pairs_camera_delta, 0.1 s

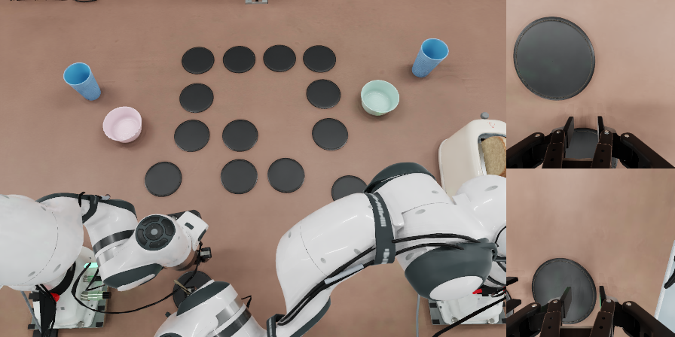R -144 369 936, -2 18 98, 18 97 -18, 42. L -171 258 980, 3 39 92, 98 -18 4, 36. Camera 1032, -2 -36 -93

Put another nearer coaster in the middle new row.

R: position x=+3 y=+0 z=+3 rotation rx=+0.4 ry=-0.1 rz=-0.1 grip=+1 | L: position x=-3 y=+5 z=+5 rotation rx=-0.6 ry=-0.5 rz=+0.1 grip=+1
